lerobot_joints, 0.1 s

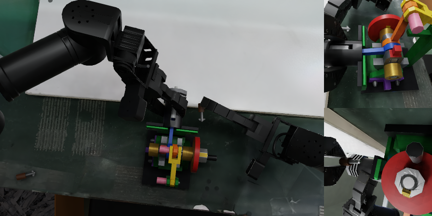R joints -60 -64 112 -97 51 -4 -45, 384 -92 59, 38 92 -4, -18 11 98, 15. L joints -77 32 -91 -80 -5 -49 -59, 352 -6 66, -26 -48 -84, 2 87 -50, 50. Camera 203 9 893, 18 2 -98, 9 -100 0
{"right_j1.pos": -60.3, "right_j2.pos": -63.7, "right_j3.pos": 112.4, "right_j4.pos": -96.7, "right_j5.pos": 51.2, "right_j6.pos": -3.5, "right_j7.pos": -45.3, "right_grip.pos": 14, "left_j1.pos": -77.4, "left_j2.pos": 32.0, "left_j3.pos": -91.2, "left_j4.pos": -80.4, "left_j5.pos": -4.9, "left_j6.pos": -49.0, "left_j7.pos": -59.5, "left_grip.pos": 46}

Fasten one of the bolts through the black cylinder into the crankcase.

{"right_j1.pos": -55.9, "right_j2.pos": -63.3, "right_j3.pos": 109.7, "right_j4.pos": -99.3, "right_j5.pos": 44.4, "right_j6.pos": -2.3, "right_j7.pos": -44.1, "right_grip.pos": 0, "left_j1.pos": -77.3, "left_j2.pos": 31.9, "left_j3.pos": -91.3, "left_j4.pos": -80.4, "left_j5.pos": -4.8, "left_j6.pos": -49.4, "left_j7.pos": -59.5, "left_grip.pos": 8}
